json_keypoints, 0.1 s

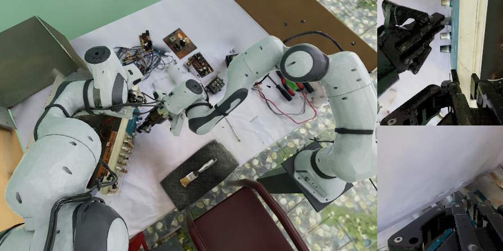R 526 161 37, 13 73 -67, -64 58 50, 14. L 598 144 140, -1 0 -100, 68 73 0, 18. Camera 177 127 972, 26 -16 -95, -53 -85 0
{"right": {"points": [510.3, 74.2, 118.2, 537.3, 151.6, 28.9, 515.7, 171.2, 45.8]}, "left": {"points": [599.2, 143.5, 259.8, 611.5, 157.7, 139.7, 585.4, 129.5, 139.8]}}

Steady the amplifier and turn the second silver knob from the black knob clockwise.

{"right": {"points": [510.2, 74.5, 116.8, 541.9, 146.4, 22.9, 510.8, 175.1, 46.9]}, "left": {"points": [600.1, 144.1, 257.8, 606.4, 152.0, 137.8, 592.5, 137.0, 137.8]}}
